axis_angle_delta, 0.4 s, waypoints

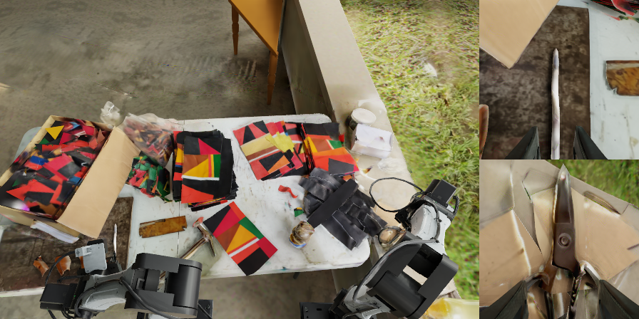R 241 -471 88, 20 -37 -91, -84 -54 4, 49. L 137 429 79, 79 18 -59, 23 -97 1, 25. Camera -122 45 970, 56 1 -83, 2 -100 0

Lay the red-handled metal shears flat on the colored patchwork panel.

right position: 1.6 -2.6 0.6; rotation: -0.47 -0.87 0.15 4.6; gripper: 4.9
left position: 0.0 0.0 0.0; rotation: 0.32 0.87 -0.37 0.1; gripper: 2.5
